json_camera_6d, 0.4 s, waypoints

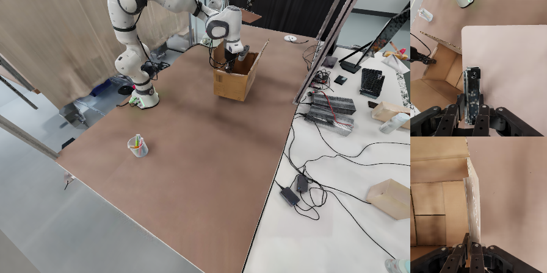R 157 -399 1053, 6 61 79, -43 73 -53, 9. L 292 -859 1101, -27 85 46, -2 -48 88, 26. Camera 854, -2 -59 -81
{"right": {"position": [0.157, -0.399, 1.053], "rotation": [0.900, 0.311, -0.306, -0.432, 0.729, -0.531], "gripper": 0.009}, "left": {"position": [0.292, -0.859, 1.101], "rotation": [-0.963, -0.225, -0.151, -0.025, -0.481, 0.876], "gripper": 0.026}}

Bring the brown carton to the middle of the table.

{"right": {"position": [0.209, -0.432, 1.081], "rotation": [0.972, 0.177, -0.152, -0.233, 0.785, -0.573], "gripper": 0.000}, "left": {"position": [0.302, -0.861, 1.093], "rotation": [-0.966, -0.209, -0.152, -0.039, -0.466, 0.884], "gripper": 0.000}}
